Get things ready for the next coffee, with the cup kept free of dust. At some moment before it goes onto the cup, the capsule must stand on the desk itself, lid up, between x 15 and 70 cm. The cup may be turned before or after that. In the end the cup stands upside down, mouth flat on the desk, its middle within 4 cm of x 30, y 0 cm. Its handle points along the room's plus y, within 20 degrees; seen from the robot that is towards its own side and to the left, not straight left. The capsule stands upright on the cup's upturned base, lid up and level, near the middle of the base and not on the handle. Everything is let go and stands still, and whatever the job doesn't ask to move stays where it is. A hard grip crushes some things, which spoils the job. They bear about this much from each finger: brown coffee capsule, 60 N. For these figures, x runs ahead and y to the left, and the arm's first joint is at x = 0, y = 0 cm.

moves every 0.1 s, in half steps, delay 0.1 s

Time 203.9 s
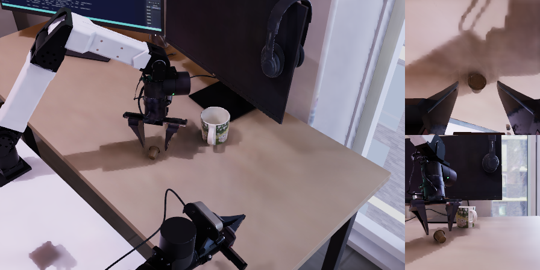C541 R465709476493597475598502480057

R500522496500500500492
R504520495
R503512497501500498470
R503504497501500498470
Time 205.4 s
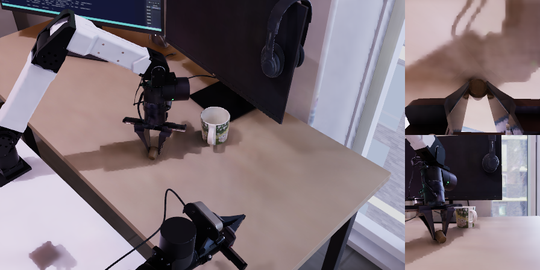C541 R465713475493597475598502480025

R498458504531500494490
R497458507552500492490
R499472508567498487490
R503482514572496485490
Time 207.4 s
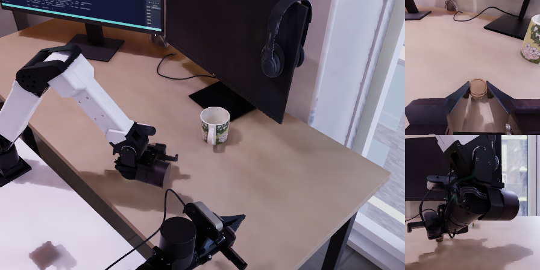C541 R466709478519545587598499480025

R497502501
R497502501
hold
hold
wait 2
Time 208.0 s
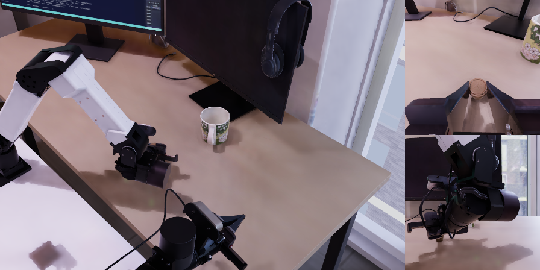C541 R466709478518545587598499480025

R497502501499500502518
R498502499499500502518
R500500500500500500513
R504496502
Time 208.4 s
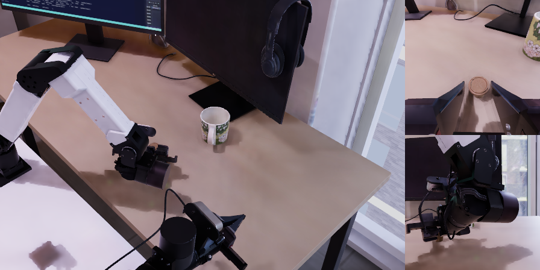C541 R465710478518546587598501480041

R504496502
R504496500
R504496502
R506480501501500498510
R508466501501500498510
R539442500504500500506
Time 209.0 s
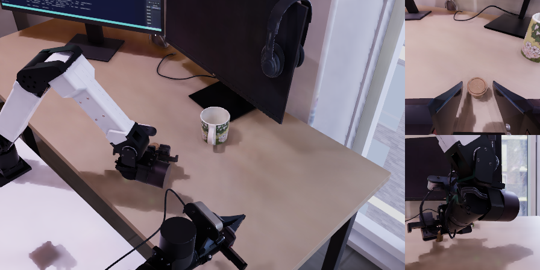C541 R466709478518546587598499480048

R568430499506502501500
R595432502513502501535
R608446503514502504535
R610464502514502504522
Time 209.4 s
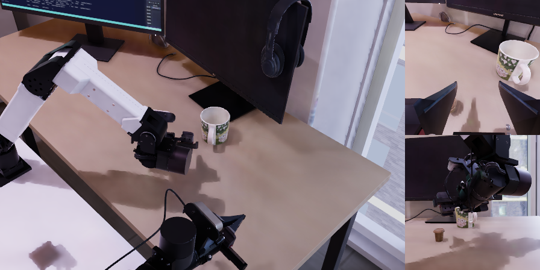C541 R482696477521542589598496479073

R608474501513502506505
R582514501510500507500
R556550502509500508500
R525558502506500507500
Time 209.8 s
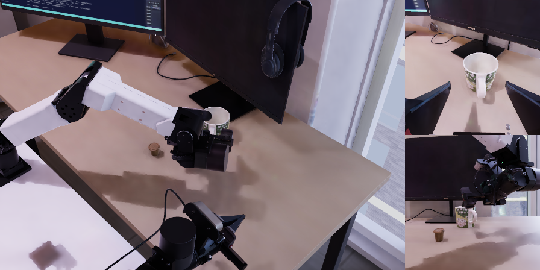C541 R502694477521536591598497479086

R508544501
R504518502
R502508501
R500504500
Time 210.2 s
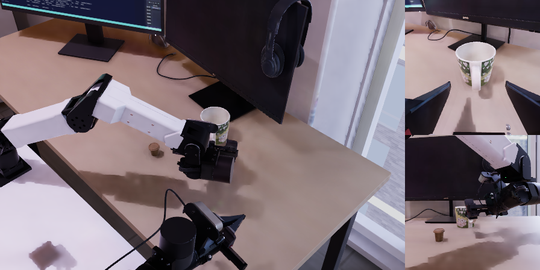C541 R504701477520535591598499479086

R499504502
R499504502
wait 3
R503506512
R504508526
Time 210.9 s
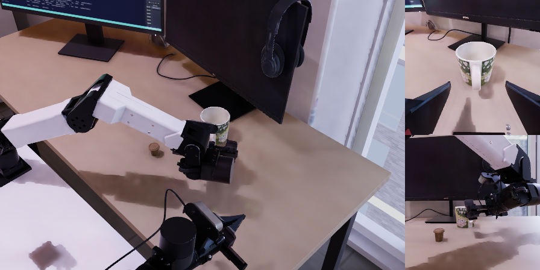C541 R504702477520535592598500478086

R510512548
R516508564499498497500
R518508560
R516510548
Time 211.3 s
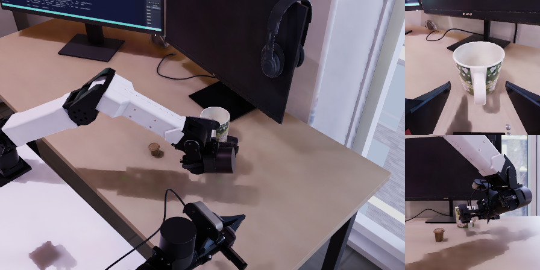C541 R505705487518534592598501480086

R515508535
R516504524
R512502518
R510500513
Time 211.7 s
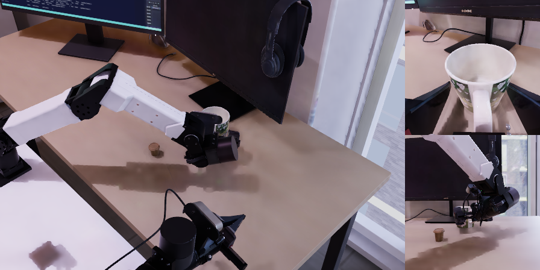C541 R506708494518534592598502480086

R508498506495500496460
R506494501495500496460
R503496499497500497460
R503496499499500497460
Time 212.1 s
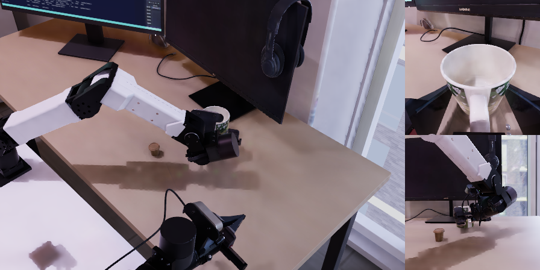C541 R507708496519535592598501480077

R503496499499500497460
R503496499
R503496499
R503496499
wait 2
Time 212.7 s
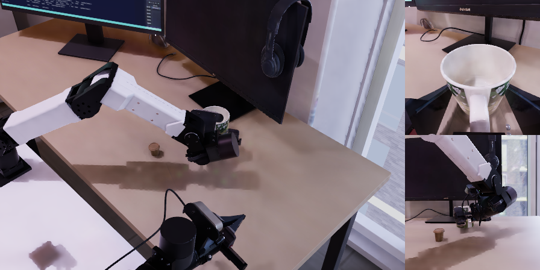C541 R507708496519535592598501480077

R498482499498500499490
R496466500496500500490
R475452507477492503490
R457442514465484506490
